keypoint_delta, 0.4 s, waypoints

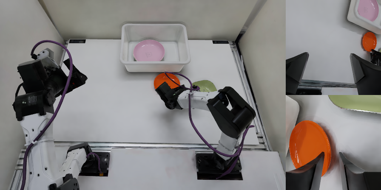R 182 849 446, 44 62 65, 45 48 -76, 30. L -271 581 363, 7 59 81, 89 -41 22, 87. Camera 877, 0 89 46, 100 0 0

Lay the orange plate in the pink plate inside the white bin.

R498512504503502497497498503 L501501500499500500499499500
